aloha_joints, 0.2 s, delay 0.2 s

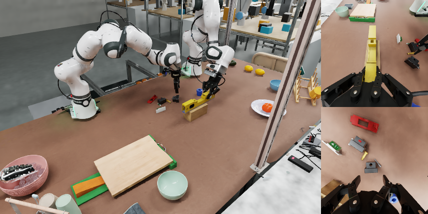R joints 24 45 52 -105 -51 133 -121, 238 99 90, 7 10 -99, -68 73 2, 77. L joints -27 17 -7 -129 -66 152 114, 463 154 117, 1 -57 -82, -100 -1 -1, 33. Camera 1270 -850 857, -67 51 -55, 61 79 -1
[-0.468, 0.300, -0.127, -2.259, -1.154, 2.649, 1.993, 0.37, 0.414, 0.783, 0.902, -1.825, -0.893, 2.313, -2.120, 0.86]

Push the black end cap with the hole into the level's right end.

[-0.468, 0.300, -0.127, -2.259, -1.154, 2.649, 1.993, 0.00, 0.439, 0.814, 0.880, -1.786, -0.934, 2.298, -2.123, 0.86]
